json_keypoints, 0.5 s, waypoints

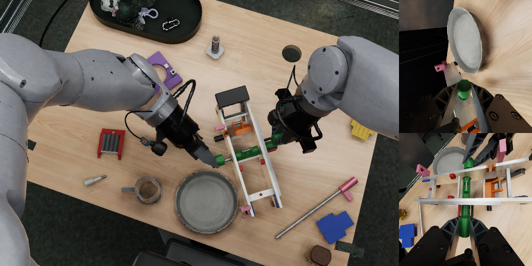R 372 -53 86, -32 22 -92, 79 60 -13, 10. L 294 55 59, -29 -82 -49, 46 33 -83, 24. Camera 93 23 937, 27 9 -96, 33 -95 0
{"right": {"points": [410.5, -79.6, 196.2, 360.4, -62.3, 87.5, 384.2, -43.9, 83.7]}, "left": {"points": [329.3, 153.3, 117.4, 304.2, 61.8, 40.7, 284.0, 47.5, 76.8]}}

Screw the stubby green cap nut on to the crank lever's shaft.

{"right": {"points": [403.6, -74.7, 200.0, 361.1, -56.6, 88.7, 377.4, -45.3, 86.2]}, "left": {"points": [329.0, 153.2, 117.5, 298.5, 57.9, 50.5, 289.2, 51.4, 67.0]}}
